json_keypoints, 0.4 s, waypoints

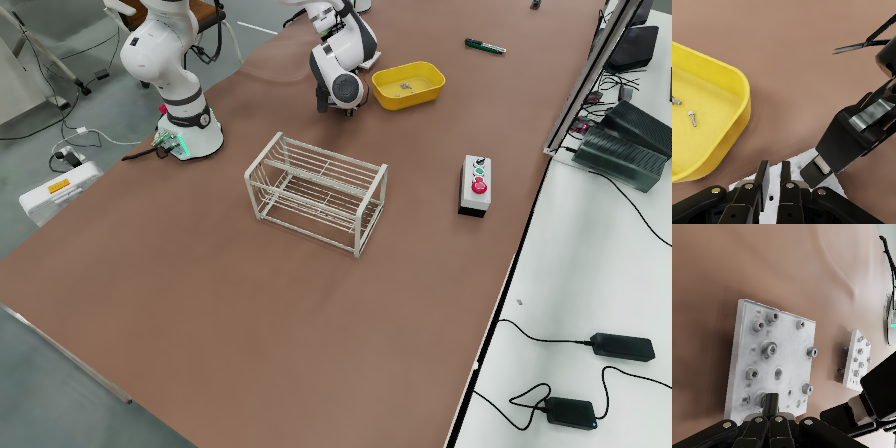R 339 -144 56, -34 69 -64, -28 58 77, 0. L 333 -106 99, 58 -9 -81, -18 -98 -2, 14. Camera 861 -1133 869, -30 51 -81, 87 50 -1
{"right": {"points": [379.0, -226.8, 132.5, 341.6, -149.5, 48.1, 336.1, -138.0, 63.5]}, "left": {"points": [262.7, -95.0, 195.4, 329.9, -122.8, 98.4, 336.0, -89.7, 99.0]}}

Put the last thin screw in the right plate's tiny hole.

{"right": {"points": [378.9, -226.9, 132.4, 341.6, -149.6, 48.0, 336.0, -137.9, 63.5]}, "left": {"points": [390.9, -49.6, 219.1, 394.7, -65.2, 99.0, 394.0, -31.5, 99.3]}}
